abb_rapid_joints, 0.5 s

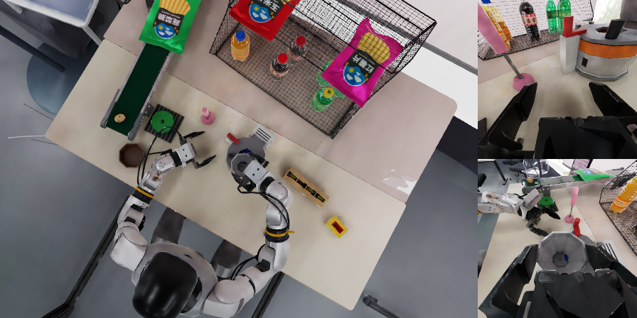R joints -51 -31 19 7 13 40 66, 347 -10 134, 18 82 -55, 98 -22 -1, 72. L joints -13 23 -1 8 -9 9 -34, 360 125 32, 79 -54 -29, -58 -81 -8, 82. Camera 263 -42 1268, 8 4 -100, 47 -88 0
T_ROB_R: MoveAbsJ [-51.3,-31.2,19.4,7.2,13.4,39.7,66.0], vmax, fine, tool0;
T_ROB_R: g_MoveTo 71.9;
T_ROB_L: MoveAbsJ [-13.0,23.0,-1.1,7.8,-9.3,9.2,-33.9], vmax, fine, tool0;
T_ROB_L: g_MoveTo 81.8;

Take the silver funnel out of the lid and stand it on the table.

T_ROB_R: MoveAbsJ [-31.9,-35.8,11.1,-25.3,17.3,53.4,59.3], vmax, fine, tool0;
T_ROB_R: g_MoveTo 31.1;
